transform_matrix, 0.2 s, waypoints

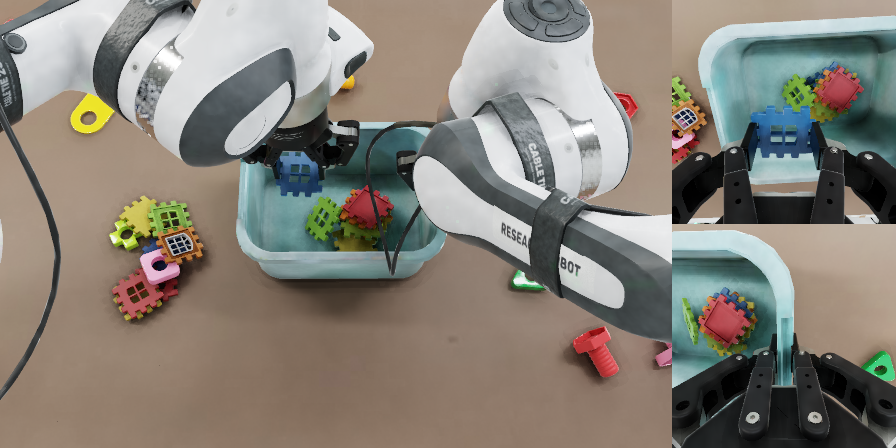R 507 -110 100, -1 12 -99, 6 -99 -12, 14. L 499 58 163, 1 -3 -100, 1 -100 3, 50. Camera 150 0 856, 38 2 -93, 6 -100 1
right matrix: 0.998 0.060 -0.013 0.507 0.061 -0.991 0.117 -0.110 -0.006 -0.118 -0.993 0.100; gripper: 0.014
left matrix: 1.000 0.010 0.012 0.499 0.010 -0.999 -0.033 0.058 0.012 0.033 -0.999 0.163; gripper: 0.050

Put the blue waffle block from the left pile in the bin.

right matrix: 0.998 0.060 -0.013 0.507 0.061 -0.991 0.116 -0.110 -0.006 -0.117 -0.993 0.100; gripper: 0.000
left matrix: 0.999 -0.052 0.002 0.519 -0.052 -0.999 0.001 0.038 0.002 -0.002 -1.000 0.121; gripper: 0.036
